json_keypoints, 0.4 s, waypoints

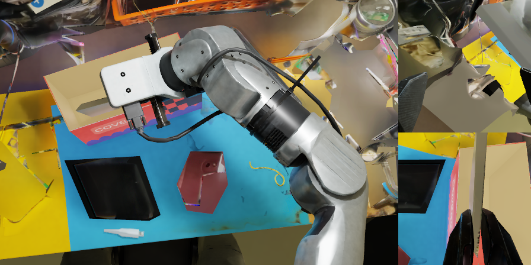R 309 40 110, -12 60 -79, 93 34 11, 7. L 160 354 254, 70 -40 -59, -47 -88 4, 82. Camera 134 6 846, 17 -9 -98, 0 -100 9
{"right": {"points": [323.3, -32.6, 205.0, 296.1, 35.0, 108.7, 321.3, 44.1, 111.7]}, "left": {"points": [75.9, 402.0, 324.8, 136.3, 308.9, 256.2, 183.9, 399.3, 251.7]}}

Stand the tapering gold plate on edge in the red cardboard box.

{"right": {"points": [323.7, -33.7, 193.2, 299.9, 33.4, 96.1, 318.6, 40.2, 98.3]}, "left": {"points": [76.0, 401.9, 324.9, 136.3, 308.8, 256.2, 183.9, 399.1, 251.8]}}
